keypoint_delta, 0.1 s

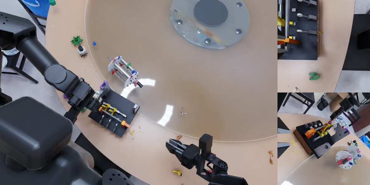R 138 772 11, -70 53 48, 71 48 51, 17. L -222 833 189, 3 100 -2, -85 4 53, 17. Camera 1010, 0 95 30, 100 0 0

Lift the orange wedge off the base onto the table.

R500500500497498498503502502 L499498501512499493483501511
